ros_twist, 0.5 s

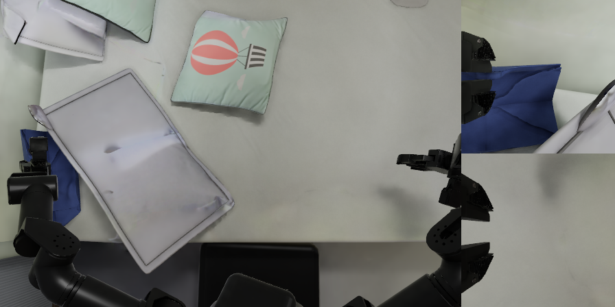R 453 -481 226, 9 35 -93, 22 90 36, 28. L 437 823 219, 30 65 -70, 16 -75 -64, 9. Camera 304 1 1337, 16 9 -98, 2 -100 -8

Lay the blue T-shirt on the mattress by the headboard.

right_twist: {linear: {x: 0.000, y: 0.000, z: 0.000}, angular: {x: 0.00, y: 0.00, z: 0.00}}
right_gripper: {position: 0.028}
left_twist: {linear: {x: 0.002, y: -0.004, z: -0.010}, angular: {x: -0.02, y: -0.01, z: -0.01}}
left_gripper: {position: 0.000}
